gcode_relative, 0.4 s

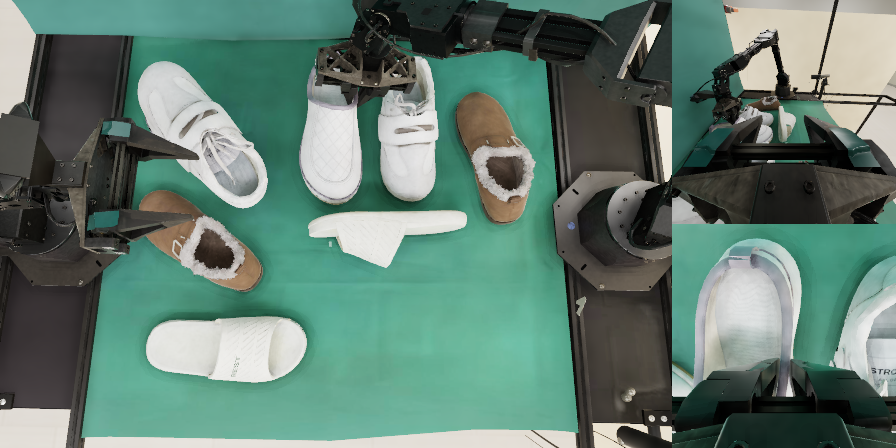R 212 -19 79, -6 18 -98, 2 -98 -18, 6. L 0 186 275, -1 -100 -6, -100 1 4, 69. Camera -149 10 767, 21 0 -98, 1 -100 0

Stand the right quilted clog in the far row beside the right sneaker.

T1 G91 G1 X0.0 Y-0.4 Z-0.7 A0.0 B0.0 C0.0 S0.0
